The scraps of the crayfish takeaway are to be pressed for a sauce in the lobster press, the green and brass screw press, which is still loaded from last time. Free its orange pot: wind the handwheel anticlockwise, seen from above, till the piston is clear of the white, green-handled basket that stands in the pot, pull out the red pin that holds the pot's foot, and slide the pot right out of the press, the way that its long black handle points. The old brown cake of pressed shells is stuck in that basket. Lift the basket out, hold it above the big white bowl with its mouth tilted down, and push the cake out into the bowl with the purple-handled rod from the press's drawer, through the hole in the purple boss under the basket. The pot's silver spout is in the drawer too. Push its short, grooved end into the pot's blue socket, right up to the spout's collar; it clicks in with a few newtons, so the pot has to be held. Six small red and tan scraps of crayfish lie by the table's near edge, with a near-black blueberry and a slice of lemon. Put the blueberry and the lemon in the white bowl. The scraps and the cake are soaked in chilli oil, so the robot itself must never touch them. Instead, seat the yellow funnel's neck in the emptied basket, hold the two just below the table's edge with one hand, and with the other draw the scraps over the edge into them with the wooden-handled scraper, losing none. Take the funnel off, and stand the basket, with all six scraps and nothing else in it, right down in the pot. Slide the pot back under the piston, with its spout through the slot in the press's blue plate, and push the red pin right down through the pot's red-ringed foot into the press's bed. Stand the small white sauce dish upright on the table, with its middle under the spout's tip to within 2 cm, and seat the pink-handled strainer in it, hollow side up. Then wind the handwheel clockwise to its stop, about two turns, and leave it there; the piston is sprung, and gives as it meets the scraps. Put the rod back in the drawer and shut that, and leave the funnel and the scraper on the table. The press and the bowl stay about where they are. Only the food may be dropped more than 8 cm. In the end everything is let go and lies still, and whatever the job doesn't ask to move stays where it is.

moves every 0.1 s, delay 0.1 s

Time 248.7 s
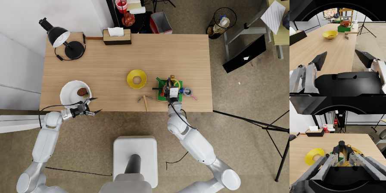C583 R538717310493545589600502506020e603689177 L422751275586537536540498408089e342710160

R499500500500500500523
R495499500500499500507
R495499500
R496498500
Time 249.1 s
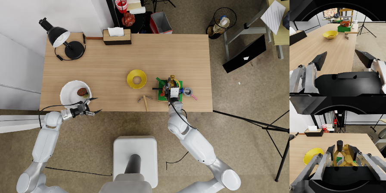C583 R539718310494546589600502506044e603689177 L422751275586537536540498408089e342710160

R497499500
R498493487
R500487474
R505485467
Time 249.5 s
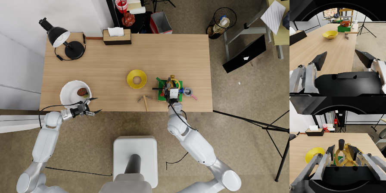C583 R538716306494546589600502506044e604689174 L422751275586537536540498408089e342710160

R508488465
R506494476
R508497477
R512500472
